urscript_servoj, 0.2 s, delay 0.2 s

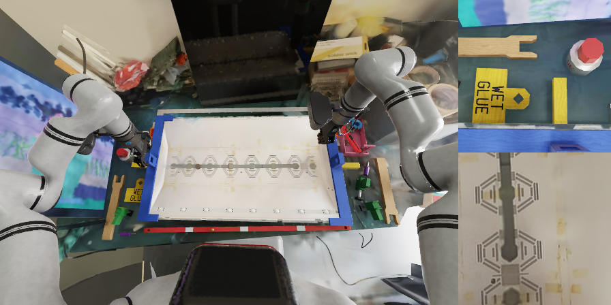R joints 66 84 -107 -34 -117 -93 99, 434 -288 119, -2 0 -100, 100 -3 -2, 20. L joints -50 -76 105 80 118 110 -307, 357 320 158, 0 15 -99, 100 0 0, 55. Camera 146 -4 750, 35 6 -94, 2 -100 -6
servoj([1.1485, 1.4674, -1.8723, -0.5980, -2.0368, -1.6210, 1.7310]) # right
rq_move(176) # right
servoj([-0.8677, -1.3294, 1.8305, 1.3907, 2.0614, 1.9194, -5.3562]) # left
rq_move(39) # left

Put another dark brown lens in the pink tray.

servoj([0.9423, 1.3377, -1.8235, -0.6020, -2.0541, -1.3624, 1.5433]) # right
rq_move(255) # right
rq_move(38) # left
